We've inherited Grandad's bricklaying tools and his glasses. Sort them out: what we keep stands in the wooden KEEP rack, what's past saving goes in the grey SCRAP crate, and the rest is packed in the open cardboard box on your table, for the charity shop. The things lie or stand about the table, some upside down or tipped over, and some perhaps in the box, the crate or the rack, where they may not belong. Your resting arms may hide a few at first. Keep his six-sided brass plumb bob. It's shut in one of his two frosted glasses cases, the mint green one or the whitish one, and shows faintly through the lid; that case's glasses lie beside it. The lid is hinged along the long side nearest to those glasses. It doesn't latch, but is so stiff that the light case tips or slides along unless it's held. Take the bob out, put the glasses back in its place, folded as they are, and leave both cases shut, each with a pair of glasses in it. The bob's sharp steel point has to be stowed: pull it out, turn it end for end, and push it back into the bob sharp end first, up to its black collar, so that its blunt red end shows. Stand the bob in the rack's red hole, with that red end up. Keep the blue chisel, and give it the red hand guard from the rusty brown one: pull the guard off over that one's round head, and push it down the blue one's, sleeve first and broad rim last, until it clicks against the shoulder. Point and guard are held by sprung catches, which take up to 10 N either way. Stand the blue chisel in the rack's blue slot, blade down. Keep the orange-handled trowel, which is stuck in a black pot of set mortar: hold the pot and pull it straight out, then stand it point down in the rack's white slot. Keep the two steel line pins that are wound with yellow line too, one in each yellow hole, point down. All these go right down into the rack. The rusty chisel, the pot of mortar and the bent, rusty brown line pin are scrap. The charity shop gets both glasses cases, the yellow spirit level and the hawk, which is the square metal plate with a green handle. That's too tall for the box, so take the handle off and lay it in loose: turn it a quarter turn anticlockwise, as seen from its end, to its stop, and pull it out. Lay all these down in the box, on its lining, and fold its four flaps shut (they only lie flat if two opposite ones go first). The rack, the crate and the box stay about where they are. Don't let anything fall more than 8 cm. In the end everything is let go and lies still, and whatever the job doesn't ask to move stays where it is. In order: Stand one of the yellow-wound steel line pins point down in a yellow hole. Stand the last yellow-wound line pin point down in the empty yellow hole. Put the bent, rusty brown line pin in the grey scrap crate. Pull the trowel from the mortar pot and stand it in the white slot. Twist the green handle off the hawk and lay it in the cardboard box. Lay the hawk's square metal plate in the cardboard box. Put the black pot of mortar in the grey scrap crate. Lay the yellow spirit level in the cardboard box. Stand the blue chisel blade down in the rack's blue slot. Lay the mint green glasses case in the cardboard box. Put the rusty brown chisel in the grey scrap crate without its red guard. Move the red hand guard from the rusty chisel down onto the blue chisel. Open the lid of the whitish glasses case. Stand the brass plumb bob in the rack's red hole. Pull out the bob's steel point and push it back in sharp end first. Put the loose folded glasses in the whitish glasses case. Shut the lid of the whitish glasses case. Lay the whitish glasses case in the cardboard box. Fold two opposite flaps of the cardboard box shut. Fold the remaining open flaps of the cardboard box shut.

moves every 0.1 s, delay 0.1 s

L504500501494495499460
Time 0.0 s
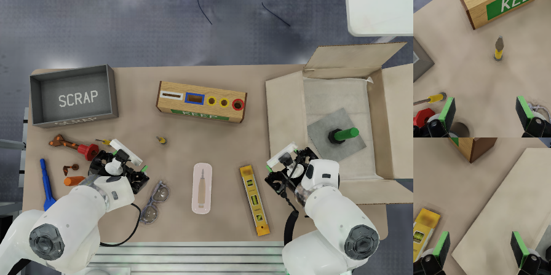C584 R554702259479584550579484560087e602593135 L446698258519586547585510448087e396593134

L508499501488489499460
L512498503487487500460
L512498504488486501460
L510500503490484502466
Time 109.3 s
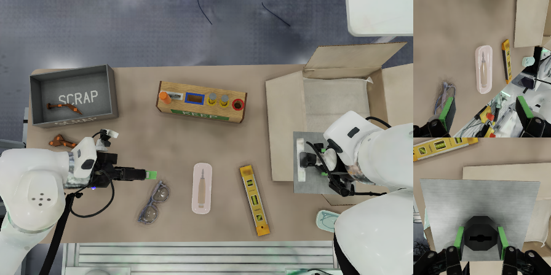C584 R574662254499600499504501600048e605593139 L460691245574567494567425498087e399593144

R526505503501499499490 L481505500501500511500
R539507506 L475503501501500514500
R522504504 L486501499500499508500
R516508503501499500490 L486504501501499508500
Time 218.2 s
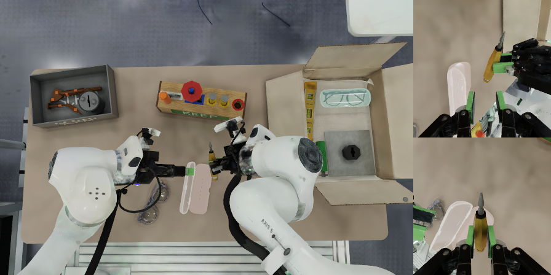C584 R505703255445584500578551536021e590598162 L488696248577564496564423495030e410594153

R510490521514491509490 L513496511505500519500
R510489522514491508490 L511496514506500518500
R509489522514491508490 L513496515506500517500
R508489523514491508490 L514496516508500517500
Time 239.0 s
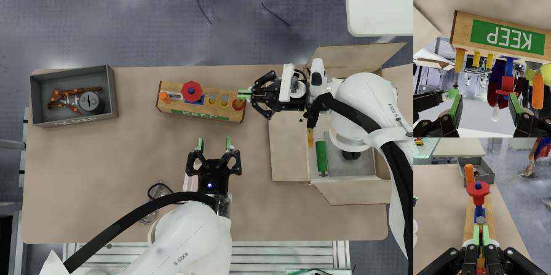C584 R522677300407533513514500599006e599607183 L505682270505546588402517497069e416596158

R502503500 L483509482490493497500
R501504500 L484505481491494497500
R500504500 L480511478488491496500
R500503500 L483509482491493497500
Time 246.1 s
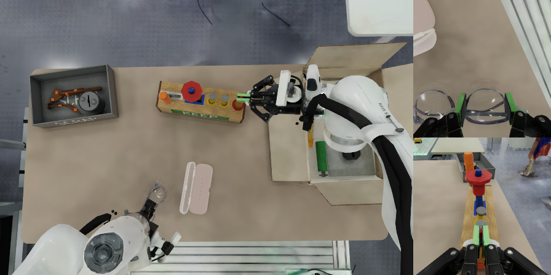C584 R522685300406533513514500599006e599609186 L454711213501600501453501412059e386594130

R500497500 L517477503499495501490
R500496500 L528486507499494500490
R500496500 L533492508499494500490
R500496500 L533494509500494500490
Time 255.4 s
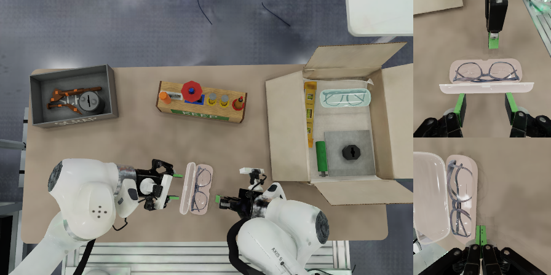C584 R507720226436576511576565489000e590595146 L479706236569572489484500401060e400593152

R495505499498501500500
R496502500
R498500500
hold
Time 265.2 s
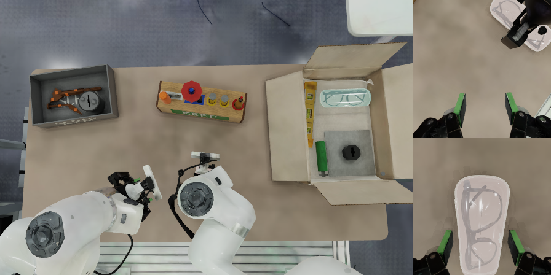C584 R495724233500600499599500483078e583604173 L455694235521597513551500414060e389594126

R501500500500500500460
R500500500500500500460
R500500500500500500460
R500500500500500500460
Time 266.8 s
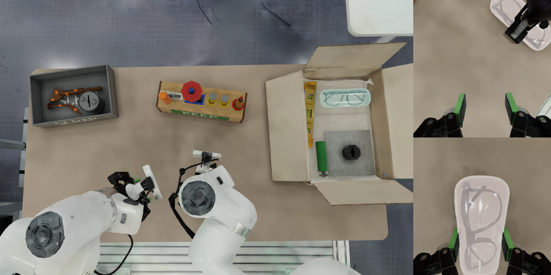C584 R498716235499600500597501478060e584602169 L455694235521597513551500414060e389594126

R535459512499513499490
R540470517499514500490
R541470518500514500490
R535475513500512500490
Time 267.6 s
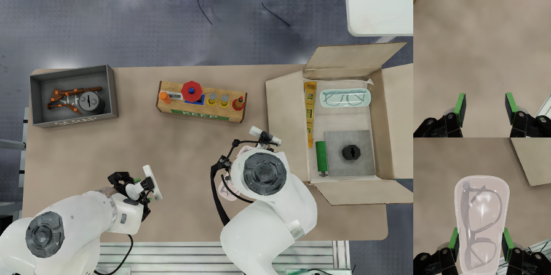C584 R524695247499600499585500447060e591596153 L455694235521597513551500414060e389594126

R524493509500508500490
R535490514500510499490
R520494507499506500490
R517497506499506500490
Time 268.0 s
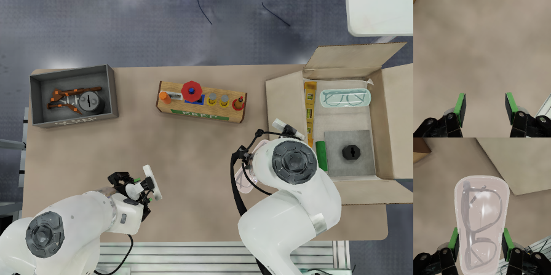C584 R535691252499600499578500438060e592595151 L455694235521597513551500414060e389594126

R524497510500508500490
R536496515500509499490
R521498508500505499490
R518499507500505499490
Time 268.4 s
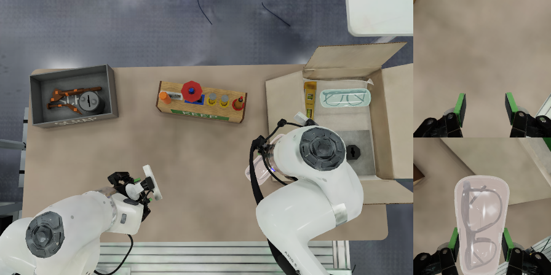C584 R545690256499600499571500430060e594595151 L455694235521597513551500414060e389594126

R525499511500508499490
R536499516500510500490
R521500509500506500490
R516500508500505500490
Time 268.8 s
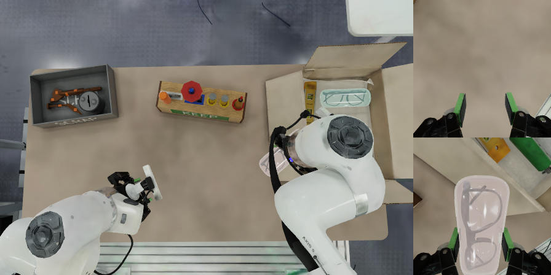C584 R556690261499600499563500423060e595595152 L455694235521597513551500414060e389594126

R523500511500508499490
R536500516500510499490
R521501510500505500490
R517501509500505500490
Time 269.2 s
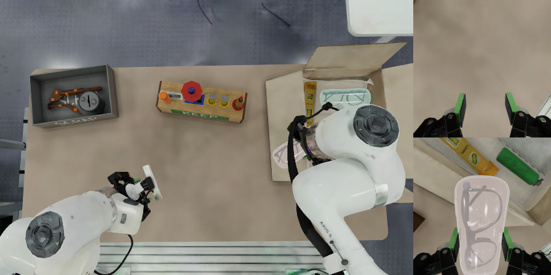C584 R567691266499600499554500416060e597595154 L455694235521597513551500414060e389594126

R524501511500508499490
R535502516500510499490
R520502511500506500490
R517503510500505500490
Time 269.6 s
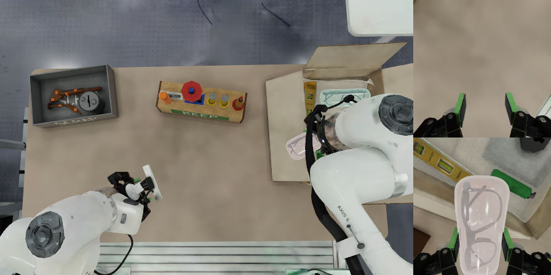C584 R577691271499600499544500410060e599596157 L455694235521597513551500414060e389594126

R524504511500508499490
R535507516500510499490
R520505511500505500490
R517505509500505500490
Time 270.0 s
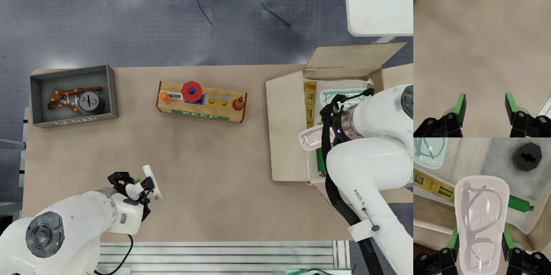C584 R586693275499600499535500406060e601597160 L455694235521597513551500414060e389594126

R523507511500508499490
R534512516500510499490
R520509511500506500490
R516507509500505500490
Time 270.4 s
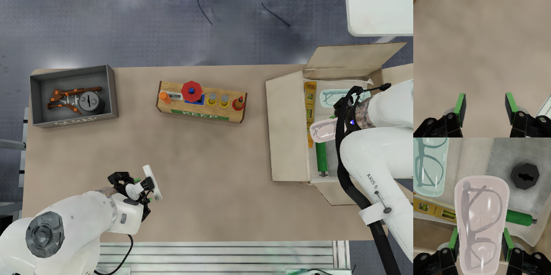C584 R597698280499600499524500403060e603598165 L455694235521597513551500414060e389594126

R521509510500508499490
R532516514500510499490
R520512510500505499490
R515510509500505500490
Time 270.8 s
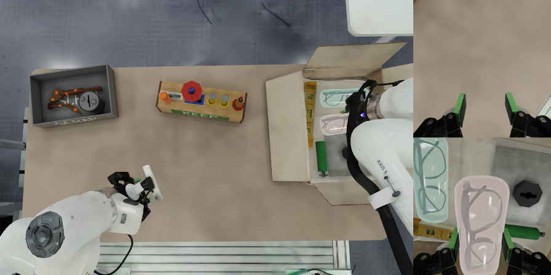C584 R606702284499600500514500401060e606600170 L455694235521597513551500414060e389594126

R518513509500508500490
R527522512500509500490
R517516509500505499490
R503512504
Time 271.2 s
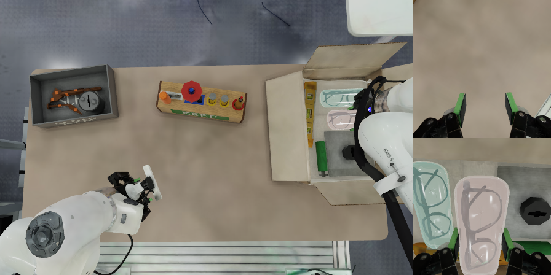C584 R615710288499600500503500400060e608603175 L455694235521597513551500414060e389594126

R498513500
R500519500
R502516501
R501510500
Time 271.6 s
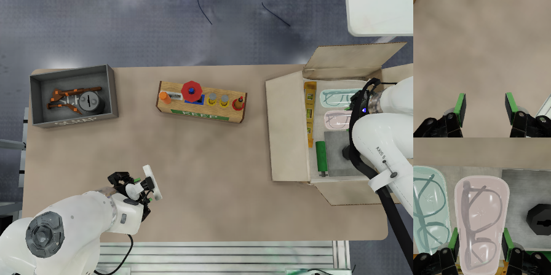C584 R614715288499600499503499400060e609604178 L455694235521597513551500414060e389594126

R501507500
R501508500
R500508501
R500507500
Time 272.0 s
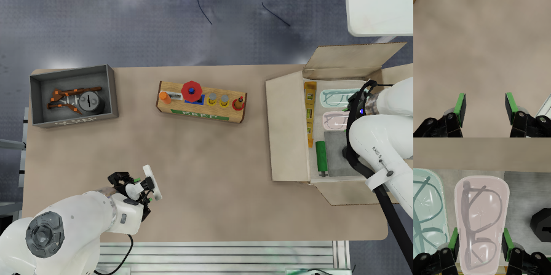C584 R614719288499600499503499400060e609605179 L455694235521597513551500414060e389594126

R501507501
R501505500
R501503501
R500500500
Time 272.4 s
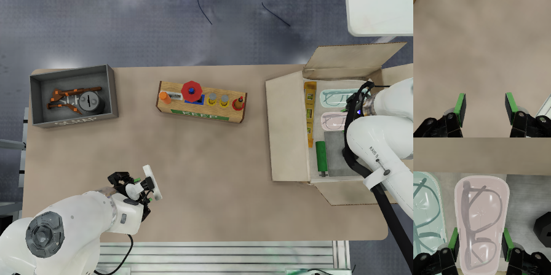C584 R614721288500600499503500400060e610606180 L455694235521597513551500414060e389594126

hold
hold
hold
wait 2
R500500500500500500514
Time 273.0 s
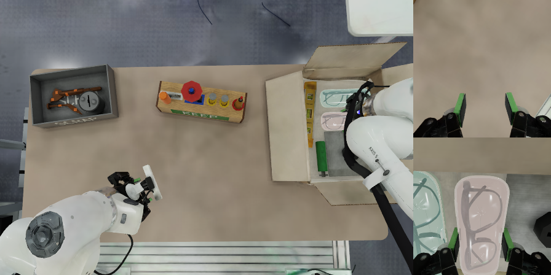C584 R614721288500600500503500400060e610606180 L455694235521597513551500414060e389594126

R500500500500500500509
R500500500500500500509
hold
hold
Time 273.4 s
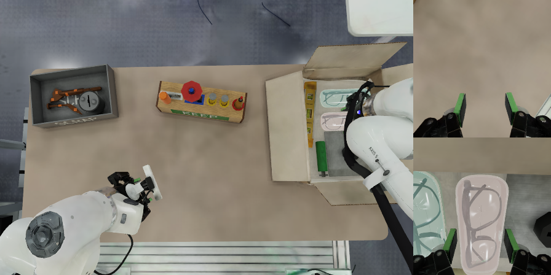C584 R614721288500600500503500400069e610606180 L455694235521597513551500414060e389594126

hold
hold
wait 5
R500485500 L514496499499500501460
R500470500 L528492498499501503460
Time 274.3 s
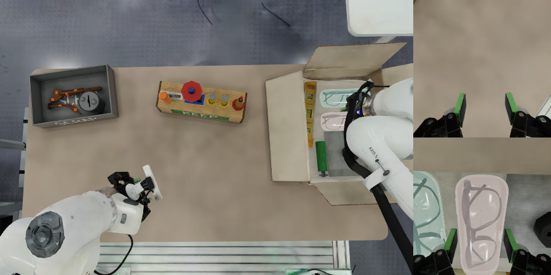C584 R614721288500600500503500400069e609605179 L455693235521597513551500414059e390594127

R500466499 L531492498498501503460
R499470498500500502460 L528500500499501503460
R500474500500500503460 L528506500500501503464
R502468500500500504460 L536508498500501504474
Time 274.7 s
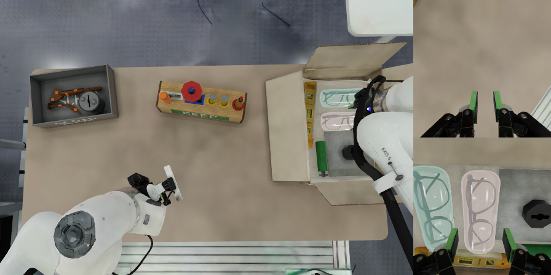C584 R614707288499600500502500400056e608603175 L469692233517598512550502413016e394593132

R501478499499500503460 L524505500500500503484
R504483498499500506460 L521504501500500502494
R508482499500500511463 L526505499501501502500
R512472499500500514473 L537508498502501503500
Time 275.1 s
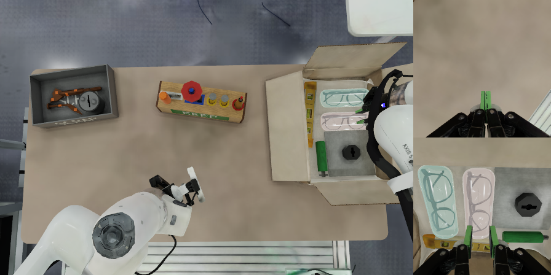C584 R616699288493600499502499400022e609602173 L479694233514598512549504413000e399593137

R507481498500499509482 L524507501
R504484499500499508492 L521505502502500502500
R507482499500500510500 L526505500503501502500
R516474497500500514500 L538509498504501502500
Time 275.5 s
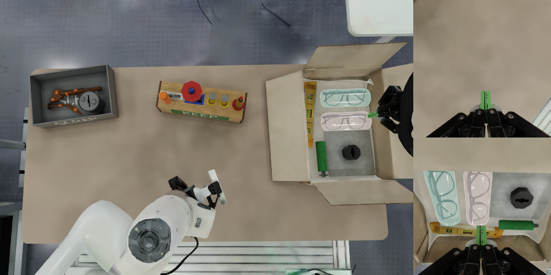C584 R619690287479598499502500400000e611602172 L490697232511598515548508412000e405593143

R510483499500500509500 L524507501
R508488500500500508500 L520504502504500501500
R512485499501500510500 L526504500506501501500
R522478497501500514500 L538509497507501502500
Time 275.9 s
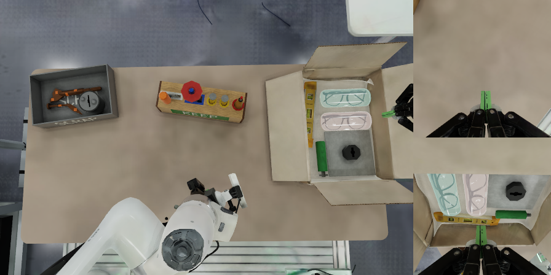C584 R625683286465594499501500400000e615603173 L501699232510597520546513412000e410594148

R515486498500499509500 L524508501504500501500
R511492500500499508500 L521505503505500501500
R515492499500500510500 L527505501507501500500
R527488495501500514500 L538509498509501501500
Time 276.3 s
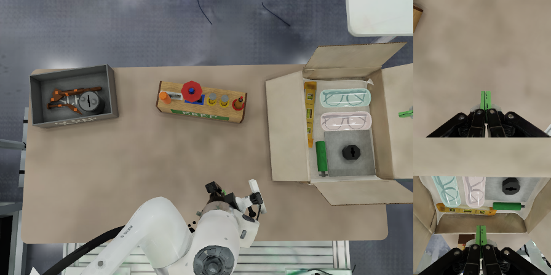C584 R632678285452588499501500400000e620605175 L513702231509596528545521413000e415595154

R518492498501499509500 L524508501506500501500
R513496500500499508500 L521504503507500500500
R517496498500500510500 L526504501509500500500
R529496495501500514500 L538509498512500500500
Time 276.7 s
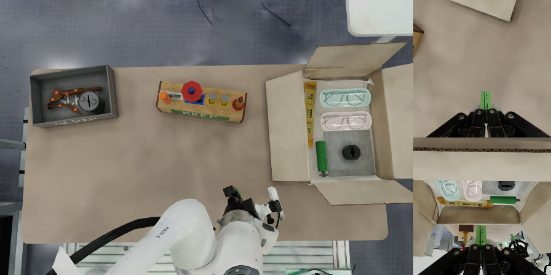C584 R642675283438579499500499400000e628610179 L526704231509591540544532416000e422598159

R520498498501500509500 L524508501507500501500
R514499500500499509500 L522504504509500500500
R519500499500500511500 L526503503512500499500
R531503495501501514500 L535509498513500499500
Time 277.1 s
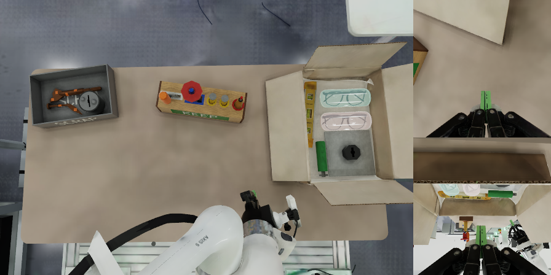C584 R649675281429570499500499400000e636616183 L536706231510586550543542420000e429602163

R532508495501500514500 L534510500513500500500
R525507498501499514500 L532505506515500499500
R522507500501499512500 L527505501513500499500
R523514497501500513500 L526506500513500499500
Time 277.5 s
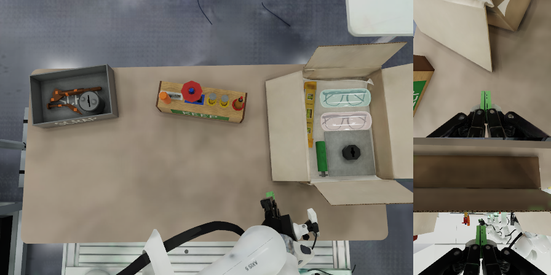C584 R664680278415552500499500400000e651634187 L551711229511573567543558430000e440609166

R520517497500500514500 L526504505515500499500
R517516499500500512500 L524505504513500499500
R504521499501500511500 L526508503513500499500
R488521500501500509500 L527504509515500498500
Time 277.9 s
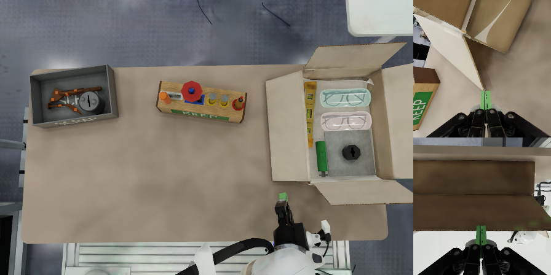C584 R670687277407537501499499400000e660651190 L560712230512561579543568441000e449615165

R485517502500500506500 L521505506512500499500e523520492
R488511502 L515506510509500500500e518517494
R489503501 L510500519507500499500
R487504501 L509503521506500499500
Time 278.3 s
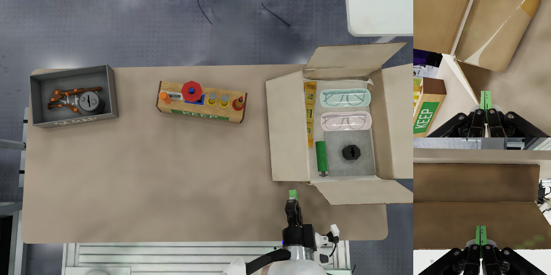C584 R665694277405530500499499400000e659650189 L568713235513546588544577453000e457623164

R489506501 L508507514505500499500
R495504500 L505501506503500499500
R498501500 L502499506
L500500509
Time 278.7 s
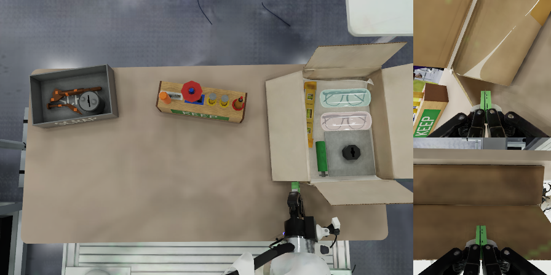C584 R662695277405530501499499400000e658646189 L570715238514542589544578456000e460626165

L500502510
L501503509
L501502508
L501501508
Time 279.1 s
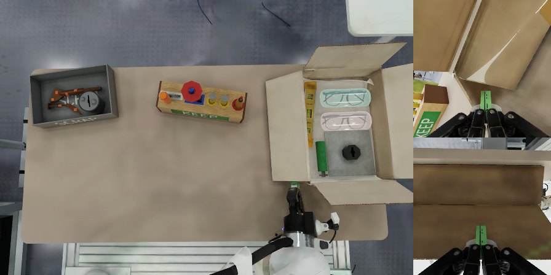C584 R662695277405531500499499400000e658646189 L570716242514543589545578456000e460627166

L500501507
L501501504
L501500502
hold
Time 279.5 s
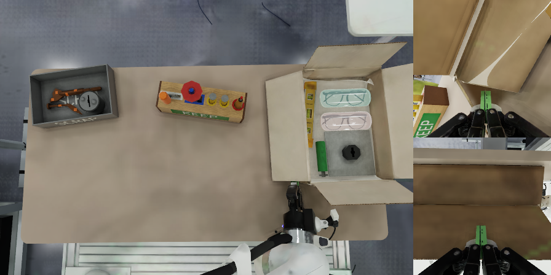C584 R662695277405531501499499400000e658646189 L570716243514543589544578456000e459626167

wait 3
L487494501
L474487500
L471484499
L476481499494505498500
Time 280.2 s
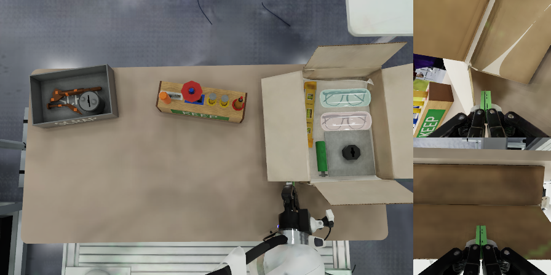C584 R662695277405531501499499400000e658646189 L562711243514542589544578456000e454620166

L479480500488509497500
L480470502485512497500
L483465502486511497500
L493479498491507498500
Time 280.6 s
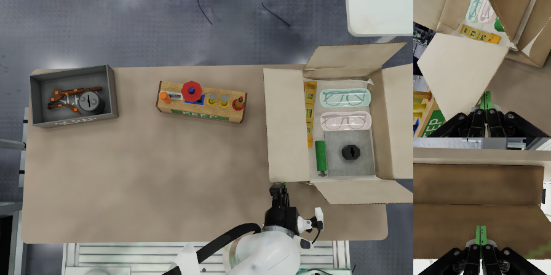C584 R662695277405531501499499400000e658646189 L557702244527555579541568439000e442610166

L501481498492506499500
L510475498490508498500
L509471501490507497500
L510476503490507498500
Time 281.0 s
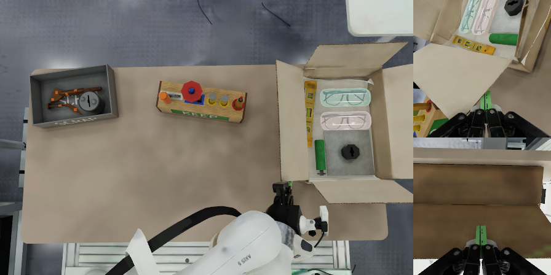C584 R662695277405531501499499400000e658646189 L558689244539564566535556425000e435606167

L521481497489508498500
L520482499491507498500
L519488508491508498500
L525490510488510497500
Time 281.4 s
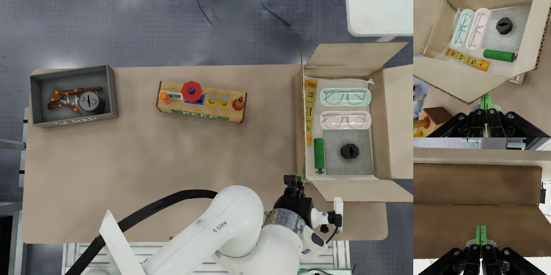C584 R662695277405531501499499400000e657645189 L565683244546570554529546416000e433606170

L520492512490507498500
R494487500 L506499520494505499500
R487473500 L500501522495504500500
R486472500 L498499528495504499500
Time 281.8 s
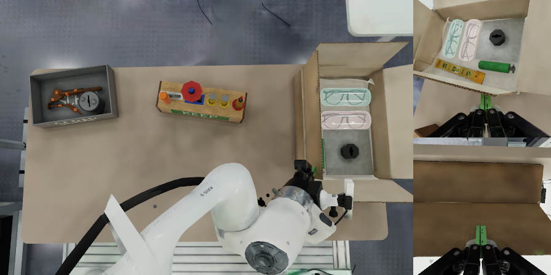C584 R660690277405531501499499400000e655641188 L570680252553574540522534408000e435612179

R483478500500500493500 L512500519496503499500
R479482500500501487500 L527497504496503499500
R480484498499501487500 L524496502497502500500
R479487498499501487500 L523503504496503499500
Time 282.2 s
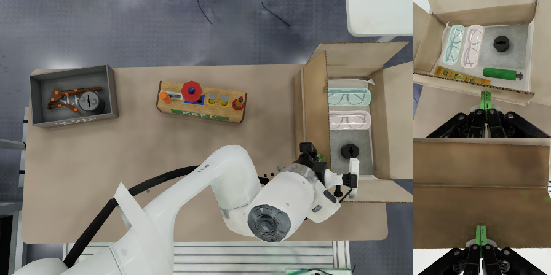C584 R653681277409542501498499400000e648629185 L576680258556575535519529406000e437618186

R482496498499501488500 L529508501494505498500
R482496499500500488500 L529508499493506499500
R478493498499500487500 L526512501497503500500
R478499498499501486500 L524515500
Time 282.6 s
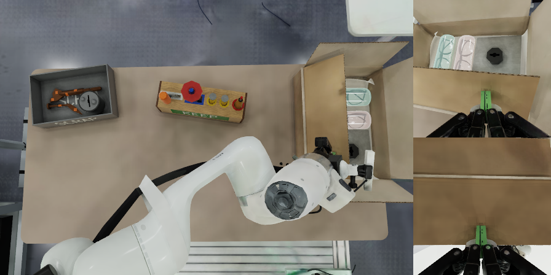C584 R644676277419559502497499400000e635614179 L587684259559577526513522403000e445630191

R479501499499501487500 L524516498
R477501499499501486500 L519522502
R478506498499501485500 L514525504
R480508499499500488500 L512522501
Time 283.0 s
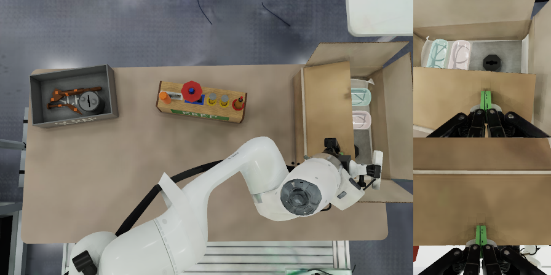C584 R636677276431573502496499400000e626606173 L595692259559577526513522403000e451639192

R477509499499500486500 L510518500
R479514499499501483500 L504515501
R473522500499501483500 L501510501
R472524499499501487500 L501503500
